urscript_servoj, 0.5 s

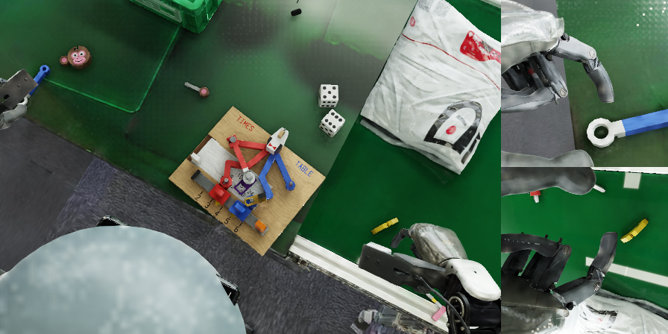R joints -30 -44 30 -97 27 50 1, 366 -287 144, -26 17 -95, 90 40 -17, 36, tips 93 96 104, 39 147 135, 15 103 70, -4 109 76, -20 104 68. L joints 9 38 8 -72 -12 3 16, 311 599 47, 36 -22 -91, -54 -84 -1, 43, tips 96 -101 97, 41 -153 135, 15 -102 70, -3 -112 70, -17 -107 70. Camera 141 -94 1157, 24 13 -96, 47 -88 0
servoj([-0.5266, -0.7724, 0.5209, -1.6952, 0.4670, 0.8743, 0.0156]) # right
rq_move(152) # right
set_thumb([0.093, 0.096, 0.104]) # right
set_index([0.039, 0.147, 0.135]) # right
set_middle([0.015, 0.103, 0.070]) # right
set_ring([-0.004, 0.109, 0.076]) # right
set_little([-0.020, 0.104, 0.068]) # right
servoj([0.1526, 0.6647, 0.1472, -1.2634, -0.2015, 0.0601, 0.2804]) # left
rq_move(130) # left
set_thumb([0.096, -0.101, 0.097]) # left
set_index([0.041, -0.153, 0.135]) # left
set_middle([0.015, -0.102, 0.070]) # left
set_ring([-0.003, -0.112, 0.070]) # left
set_little([-0.017, -0.107, 0.070]) # left

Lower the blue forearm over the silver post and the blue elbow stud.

rq_move(137) # right
servoj([0.1398, 0.6648, 0.1579, -1.2291, -0.1882, 0.0601, 0.2778]) # left
rq_move(115) # left
